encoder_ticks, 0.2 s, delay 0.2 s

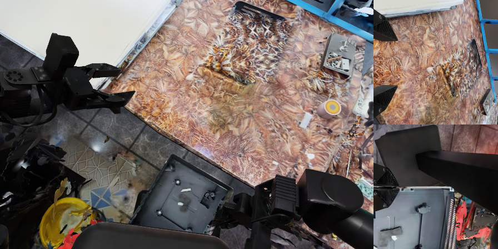R joints -47 -77 83 -134 14 -26 59, 109 -128 -53, -38 42 -82, 32 89 31, 3. L joints -35 97 -32 -139 94 36 2, 409 193 129, 53 -52 -67, -70 -71 0, 71. Camera 180 -21 684, 27 6 -96, 21 -98 0
1517,1172,2988,522,2208,1757,2720,3,1646,3146,1684,461,3112,2452,2076,71

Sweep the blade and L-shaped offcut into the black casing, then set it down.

1451,1100,2922,367,2111,1842,2790,0,1646,3146,1684,461,3112,2452,2076,71
